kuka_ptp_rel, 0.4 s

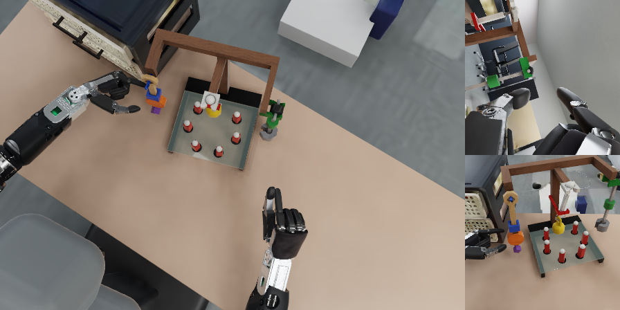R joints -11 -33 -5 -110 41 -16 -35, 381 -273 226, 85 45 28, -15 -31 94, 31, tips 23 22 161, 9 62 150, -2 34 79, -16 33 80, -26 24 71. L joints -51 26 -21 -58 32 -5 -24, 489 114 100, 19 -98 -7, 98 19 1, 51, tips -23 9 164, -11 71 149, 2 34 81, 17 32 80, 27 23 72. Camera 226 -231 1097, 21 8 -97, 39 -92 1

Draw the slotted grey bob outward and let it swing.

R: GRIP(37.0)
L: PTP_REL {A1 0.48, A2 0.65, A3 0.35, A4 -0.36, A5 0.30, A6 0.01, A7 -0.62}
L: GRIP(57.0)
